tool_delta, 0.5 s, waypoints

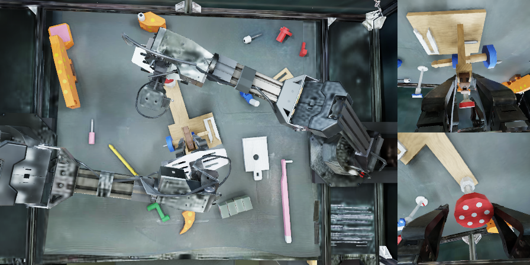R -33 726 196, 2 100 0, -95 2 31, 62. L 18 733 19, -13 86 49, -96 2 -29, 22. Camera 846, 6 100 5, 100 -6 0

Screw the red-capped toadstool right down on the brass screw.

R504501494498499373501 L502501506497500500478
